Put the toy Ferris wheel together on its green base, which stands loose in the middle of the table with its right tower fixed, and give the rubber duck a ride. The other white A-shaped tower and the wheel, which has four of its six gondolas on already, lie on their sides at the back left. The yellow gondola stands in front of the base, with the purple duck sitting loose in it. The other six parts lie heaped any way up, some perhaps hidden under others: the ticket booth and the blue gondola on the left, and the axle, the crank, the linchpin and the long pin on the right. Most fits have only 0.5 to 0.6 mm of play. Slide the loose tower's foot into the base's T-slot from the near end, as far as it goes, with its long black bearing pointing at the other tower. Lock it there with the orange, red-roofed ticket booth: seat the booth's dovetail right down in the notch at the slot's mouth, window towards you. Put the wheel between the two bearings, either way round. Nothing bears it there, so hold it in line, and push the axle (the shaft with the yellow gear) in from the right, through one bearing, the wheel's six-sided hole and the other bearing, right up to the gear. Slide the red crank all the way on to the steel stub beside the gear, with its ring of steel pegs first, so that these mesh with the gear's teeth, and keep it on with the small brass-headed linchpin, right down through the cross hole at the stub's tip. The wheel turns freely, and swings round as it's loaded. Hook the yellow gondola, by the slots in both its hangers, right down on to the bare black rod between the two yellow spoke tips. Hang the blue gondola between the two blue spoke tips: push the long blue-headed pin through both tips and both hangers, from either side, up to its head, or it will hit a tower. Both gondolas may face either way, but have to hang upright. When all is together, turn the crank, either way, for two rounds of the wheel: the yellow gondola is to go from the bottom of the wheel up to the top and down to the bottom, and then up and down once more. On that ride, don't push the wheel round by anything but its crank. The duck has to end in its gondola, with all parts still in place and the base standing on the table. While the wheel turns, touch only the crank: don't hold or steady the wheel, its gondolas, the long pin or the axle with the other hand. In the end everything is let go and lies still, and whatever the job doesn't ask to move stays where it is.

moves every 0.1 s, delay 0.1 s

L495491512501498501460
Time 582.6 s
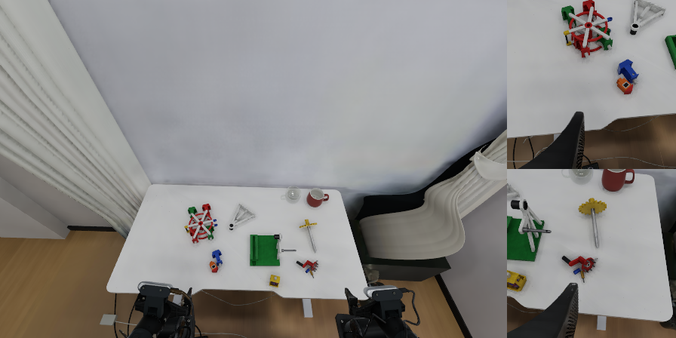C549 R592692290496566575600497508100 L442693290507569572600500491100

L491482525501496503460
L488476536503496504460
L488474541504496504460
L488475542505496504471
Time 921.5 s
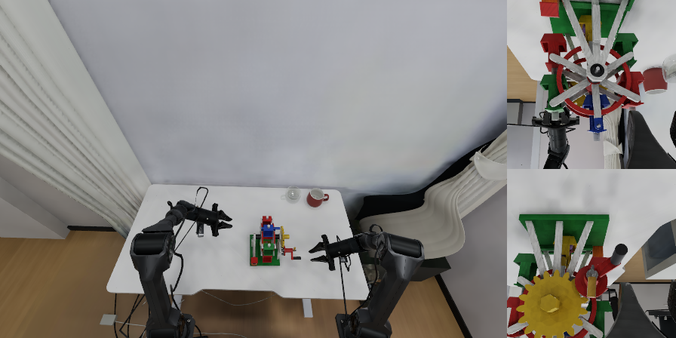C549 R568741331423564498503500400029 L481720360577563509488501599024

R502498505
R502498505
R502498505
R501498503
R500499502
hold
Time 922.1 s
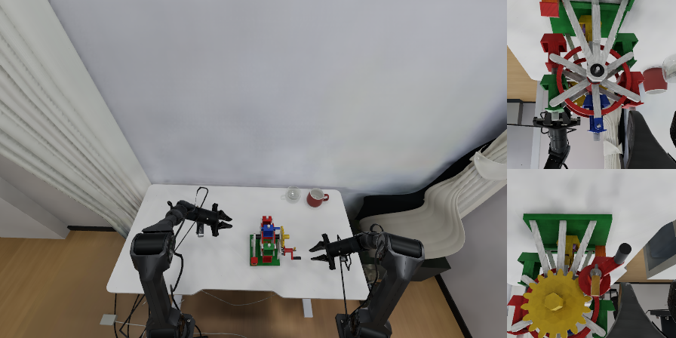C549 R569740332423564499502500400029 L481720360577563509488501599024

hold
hold
hold
hold
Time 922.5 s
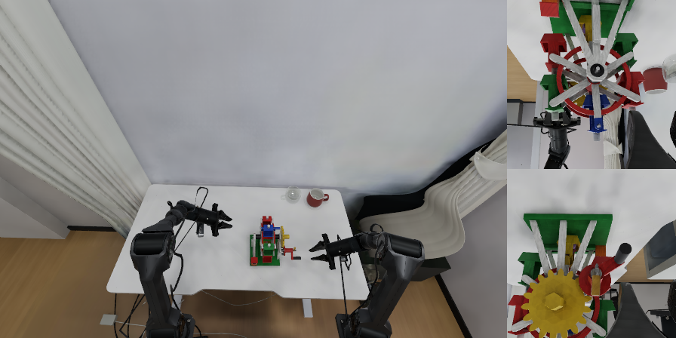C549 R569740332423564499502500400029 L481720360577563509488501599024

hold
hold
hold
hold
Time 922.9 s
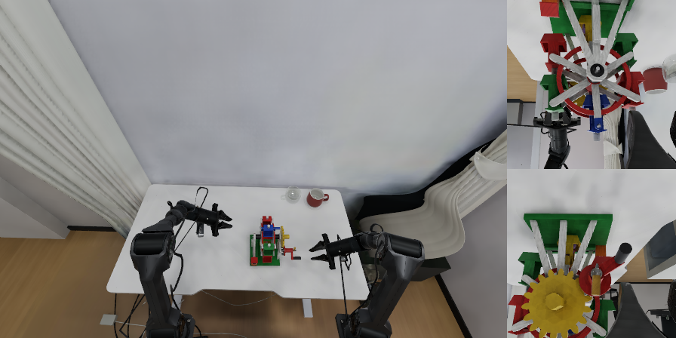C549 R569740332423564499502500400029 L481720360577563509488501599024

hold
hold
hold
hold
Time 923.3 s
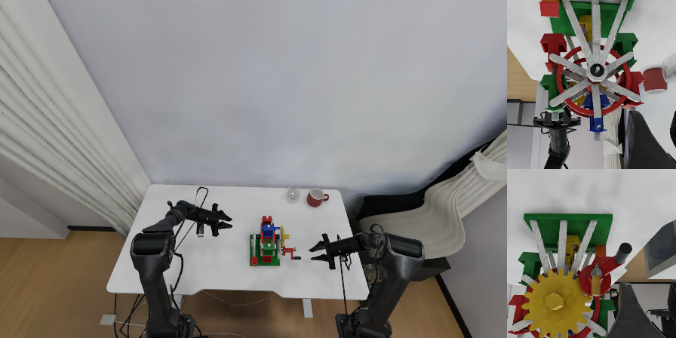C549 R569740332423564499502500400029 L481720360577563509488501599024

done
